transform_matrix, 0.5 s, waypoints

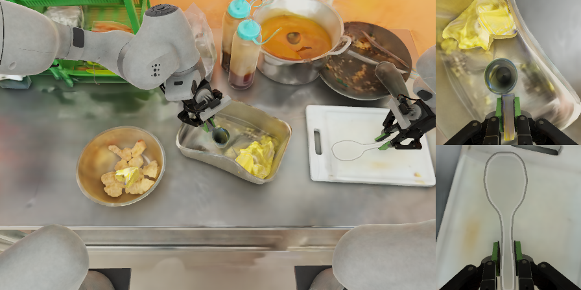R 407 -492 39, -10 43 -90, 98 19 -2, 23. L 441 11 86, -24 -26 -93, -60 79 -7, 16. Camera -15 -2 855, 45 -2 -89, -1 -100 1
right matrix: -0.165 0.981 -0.104 0.407 0.884 0.194 0.425 -0.492 0.437 -0.022 -0.899 0.039; gripper: 0.023
left matrix: -0.759 -0.605 -0.241 0.441 -0.548 0.794 -0.264 0.011 0.352 -0.068 -0.934 0.086; gripper: 0.016

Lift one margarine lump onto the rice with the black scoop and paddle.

right matrix: -0.162 0.984 -0.076 0.412 0.896 0.179 0.407 -0.504 0.414 -0.002 -0.910 0.037; gripper: 0.000
left matrix: -0.732 -0.626 -0.269 0.443 -0.565 0.778 -0.275 0.011 0.382 -0.049 -0.923 0.070; gripper: 0.000
